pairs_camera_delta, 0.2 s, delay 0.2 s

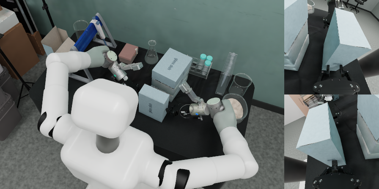R 133 81 1349, -79 6 61, 50 -50 71, 0. L -16 14 1392, 63 76 15, -46 52 -72, 31. Camera 1255, 0 -55 -83

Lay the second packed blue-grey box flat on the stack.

R: position x=-14 y=-24 z=-34 rotation rx=+4.3 ry=+0.8 rz=-1.7 | L: position x=+6 y=-15 z=-38 rotation rx=+3.5 ry=+2.8 rz=-1.4 grip=+1
